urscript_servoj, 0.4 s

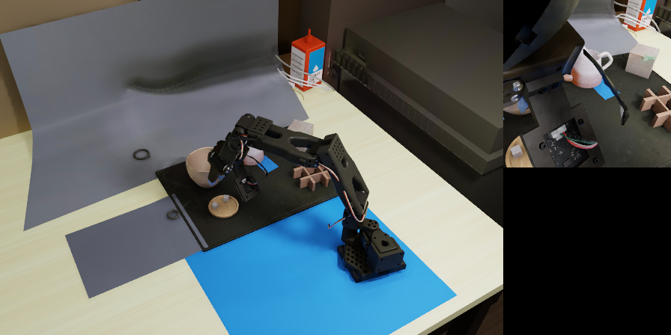R joints -49 31 -37 73 72, 197 235 85, 26 28 -93, 49 -86 -12, 18. Camera -517 393 758, 71 -23 -66, -31 -95 0
servoj([-0.8520, 0.5421, -0.6496, 1.2810, 1.2572])
rq_move(215)

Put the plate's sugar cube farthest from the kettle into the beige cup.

servoj([-0.8678, 0.6511, -0.7025, 1.3175, 1.1829])
rq_move(214)
